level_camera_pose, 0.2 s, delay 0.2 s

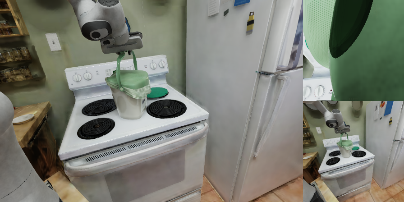R -149 96 816, -2 73 68, -99 6 -9, 36. Camera 438, -4 43 90, 100 9 0
R463524454498573568401506491036

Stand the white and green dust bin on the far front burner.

R466520456502572570400508494000
